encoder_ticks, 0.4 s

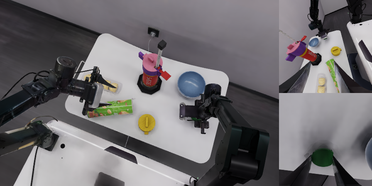R joints 9 113 61 -36 1 -97, 324 -266 20, 0 0 -100, 97 25 0, 52. L joints -18 60 38 -19 46 60, 229 98 240, 22 -85 -47, -94 -5 -35, 60. Camera 75 -68 912, 28 10 -95, 34 -94 0
2146,3332,2745,1639,2054,941,52,1844,2734,2478,1828,2573,2735,60

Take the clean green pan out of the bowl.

2146,3332,2745,1640,2055,941,38,1818,2781,2591,1840,2659,2799,50
